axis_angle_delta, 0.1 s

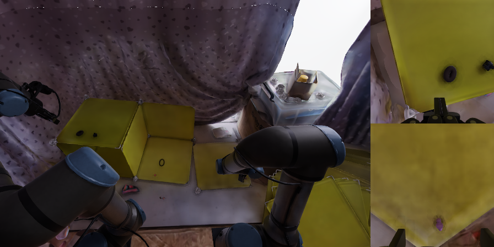R 369 -463 37, -11 -17 -98, 75 -67 4, 88. L 487 504 498, 23 -10 -97, -42 -91 0, 0. Camera -75 -62 1094, 65 -3 -76, -6 -100 -1

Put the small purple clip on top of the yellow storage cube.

right position: 0.0 0.0 0.0; rotation: -0.91 0.36 0.22 0.1; gripper: 4.8
left position: 0.0 0.0 0.0
